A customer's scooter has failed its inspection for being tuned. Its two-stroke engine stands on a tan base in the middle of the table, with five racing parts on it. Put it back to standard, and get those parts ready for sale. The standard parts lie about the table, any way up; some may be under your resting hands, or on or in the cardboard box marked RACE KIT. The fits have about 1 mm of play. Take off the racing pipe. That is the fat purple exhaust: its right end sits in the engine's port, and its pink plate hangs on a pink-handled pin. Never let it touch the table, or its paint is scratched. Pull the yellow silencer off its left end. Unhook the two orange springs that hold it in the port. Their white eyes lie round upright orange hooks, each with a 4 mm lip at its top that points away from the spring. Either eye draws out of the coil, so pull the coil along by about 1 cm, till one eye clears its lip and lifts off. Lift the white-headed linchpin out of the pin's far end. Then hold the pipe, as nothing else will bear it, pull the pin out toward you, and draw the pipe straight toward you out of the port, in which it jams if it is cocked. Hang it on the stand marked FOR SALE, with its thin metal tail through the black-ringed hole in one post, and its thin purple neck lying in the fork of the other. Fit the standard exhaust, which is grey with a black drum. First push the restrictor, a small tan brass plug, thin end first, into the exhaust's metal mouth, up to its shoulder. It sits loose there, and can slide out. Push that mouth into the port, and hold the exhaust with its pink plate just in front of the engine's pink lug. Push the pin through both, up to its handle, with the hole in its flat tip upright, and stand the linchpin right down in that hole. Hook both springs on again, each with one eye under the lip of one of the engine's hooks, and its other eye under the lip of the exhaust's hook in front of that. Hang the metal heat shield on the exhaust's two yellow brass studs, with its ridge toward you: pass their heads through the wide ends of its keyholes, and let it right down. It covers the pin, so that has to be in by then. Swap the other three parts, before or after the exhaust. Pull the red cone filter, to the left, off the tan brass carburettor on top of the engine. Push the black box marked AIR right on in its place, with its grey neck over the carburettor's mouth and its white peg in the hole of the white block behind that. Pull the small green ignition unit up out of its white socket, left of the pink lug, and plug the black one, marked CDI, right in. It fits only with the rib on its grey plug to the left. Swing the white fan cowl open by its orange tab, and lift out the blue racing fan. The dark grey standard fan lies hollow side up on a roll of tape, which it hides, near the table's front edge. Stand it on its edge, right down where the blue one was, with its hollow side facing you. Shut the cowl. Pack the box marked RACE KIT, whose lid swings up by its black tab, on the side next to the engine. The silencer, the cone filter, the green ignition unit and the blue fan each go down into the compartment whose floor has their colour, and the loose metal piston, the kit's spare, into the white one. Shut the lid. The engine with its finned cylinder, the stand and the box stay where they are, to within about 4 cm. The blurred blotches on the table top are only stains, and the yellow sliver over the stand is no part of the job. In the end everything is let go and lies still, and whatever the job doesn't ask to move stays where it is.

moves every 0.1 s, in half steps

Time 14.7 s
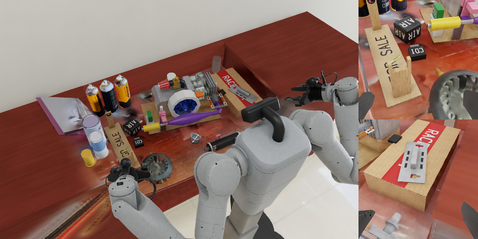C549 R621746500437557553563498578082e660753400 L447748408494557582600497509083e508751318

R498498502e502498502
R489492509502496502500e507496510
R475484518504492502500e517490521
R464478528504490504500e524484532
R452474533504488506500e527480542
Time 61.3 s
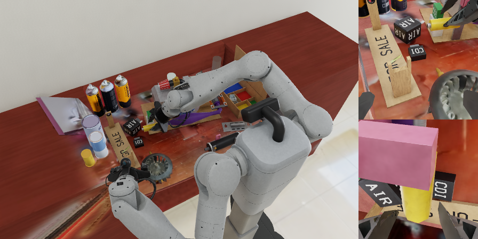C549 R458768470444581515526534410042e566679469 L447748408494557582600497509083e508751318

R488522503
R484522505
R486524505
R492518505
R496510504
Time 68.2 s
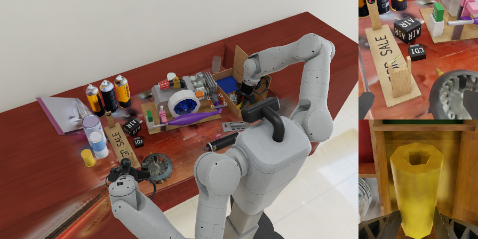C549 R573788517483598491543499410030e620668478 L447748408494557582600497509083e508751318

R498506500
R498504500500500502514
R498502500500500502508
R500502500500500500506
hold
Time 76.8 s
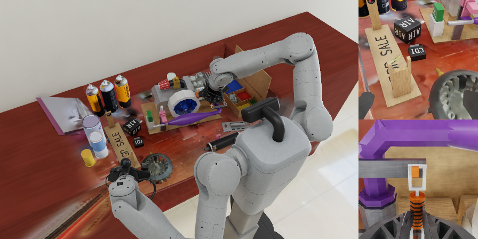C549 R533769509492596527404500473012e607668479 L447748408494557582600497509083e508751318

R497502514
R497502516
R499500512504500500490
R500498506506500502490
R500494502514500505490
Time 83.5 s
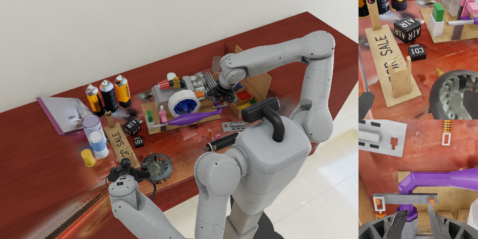C549 R542755494493597523404500472024e621665476 L447748408494557582600497509083e508751318

R500496500
hold
R505500522498500500500e506506502
R524508570492500500500e517522509
R547520607488502497500e527534516
R552522593490506497500e523530513
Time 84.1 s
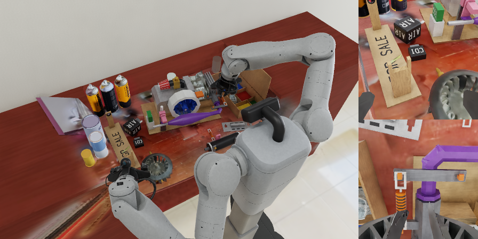C549 R546757506494598518404500471024e624668478 L447748408494557582600497509083e508751318

R527512544496504498500e512514507
R505502510
hold
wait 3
R500510502
R500522504
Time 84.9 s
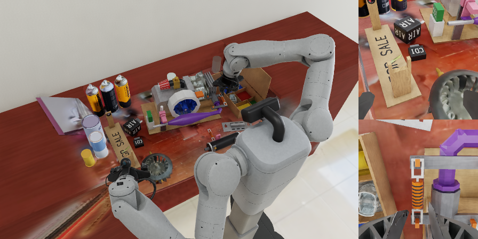C549 R550759512495598517404500472024e625670479 L447748408494557582600497509083e508751318

R498530504
R500532504
R502522502
R502522504
R500526506
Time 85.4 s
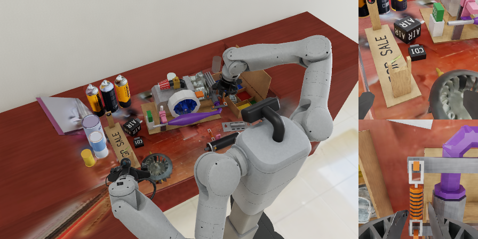C549 R549765513495598517404500472024e623673480 L447748408494557582600497509083e508751318

R500528504
R500518502
R500512502
R502506502500502502475
R502504500500502500475
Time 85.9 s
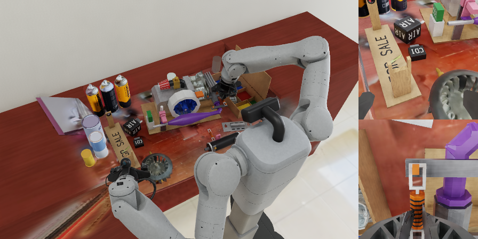C549 R549769513495598517404500472012e622674481 L447748408494557582600497509083e508751318

R502502500500500500488
R502500500500500500489
R502500500500500500489
R500502504
R499500510
R499500514
R497500514
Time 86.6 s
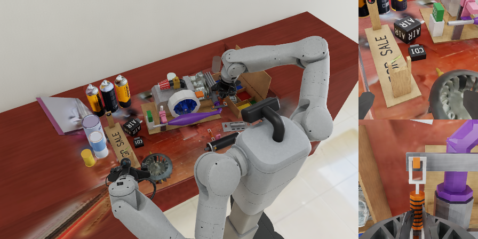C549 R549769515495599516404500472012e622675481 L447748408494557582600497509083e508751318

R497500510502502500490
R500498506506502502490
R502494504514500505490
R502492502520500507490
R502490500520500505490
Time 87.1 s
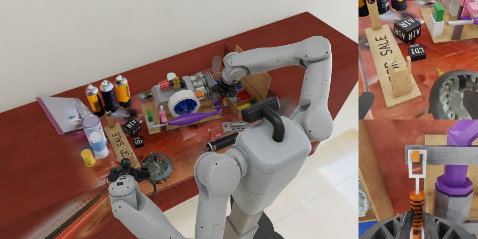C549 R548768516492597525404500472012e624674481 L447748408494557582600497509083e508751318

R502490498520500505490
R505494490512502505490
R507498482
R507498480
R507496480
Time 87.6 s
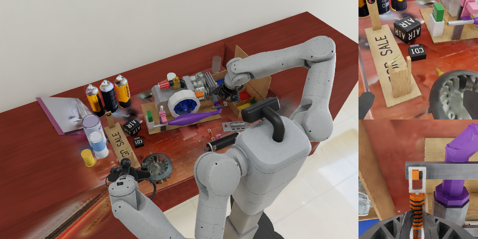C549 R549767512490594533404500473012e627673479 L447748408494557582600497509083e508751318

R505494488
R502494494
R502484500
R502474500
R500468502
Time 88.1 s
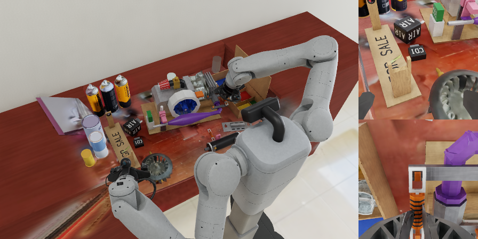C549 R550764511491594533404500473012e629672478 L447748408494557582600497509083e508751318

R498468502
R500468502
R500468502
R500446502
R498424502
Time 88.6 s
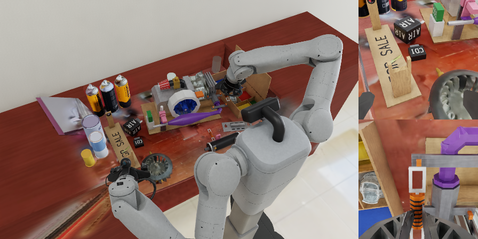C549 R551754510491594532404500473012e631669476 L447748408494557582600497509083e508751318

R496404506
R498400506
R498436506
R496476504
hold
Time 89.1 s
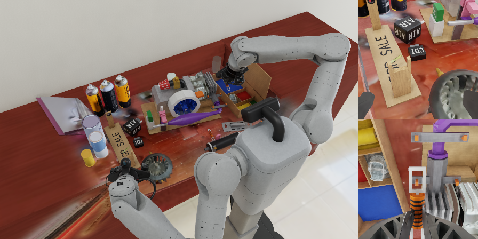C549 R550740511490594533404499473012e631665473 L447748408494557582600497509083e508751318

hold
R497568450482502495490e477502511
R507684354453508483490e434514532
R529710327447512475490e422522537
R530614402471506482490e455516521
R509526477494500496490
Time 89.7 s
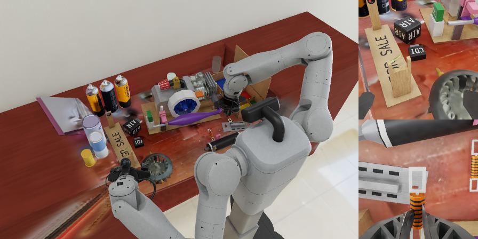C549 R553770486502600507402503478012e621667478 L447748408494557582600497509083e508751318

hold
hold
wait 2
R490522499502500500490e482506507
R464576492508496504490e444524523
R445618475512490507490e416544533
